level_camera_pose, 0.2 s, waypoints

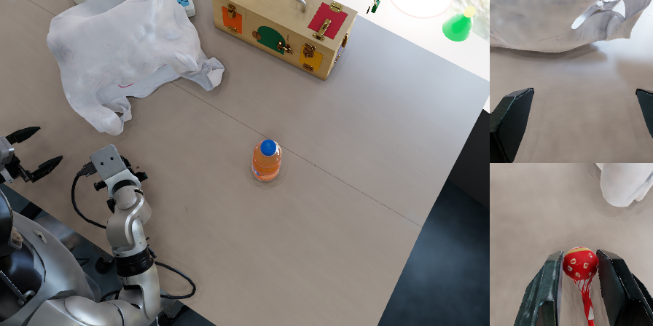R -278 922 293, -42 55 72, 87 2 49, 26. L -420 910 329, 73 25 64, 66 0 -75, 82. Camera 971, 0 95 30, 100 0 0
R430730323458555572587502549026 L395727332573525564566500425082

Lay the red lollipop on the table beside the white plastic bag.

R420734325455555570584500554000
